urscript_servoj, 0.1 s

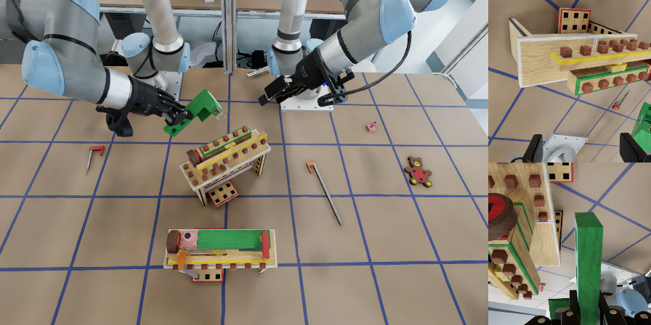R joints 86 -85 91 -70 -53 45, 439 -103 329, -33 62 -71, -86 -51 -5, 17. L joints -85 -82 -99 -99 54 -24, 424 119 366, -10 -60 -79, 56 -69 46, 73. Camera 869 24 809, -50 5 -87, 2 100 4
servoj([1.5083, -1.4883, 1.5963, -1.2136, -0.9268, 0.7896]) # right
rq_move(206) # right
servoj([-1.4813, -1.4383, -1.7293, -1.7246, 0.9357, -0.4113]) # left
rq_move(42) # left

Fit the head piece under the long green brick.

servoj([1.5158, -1.5262, 1.6495, -1.2204, -0.8851, 0.8223]) # right
rq_move(255) # right
servoj([-1.4707, -1.4320, -1.7402, -1.7625, 0.9033, -0.3330]) # left
rq_move(43) # left
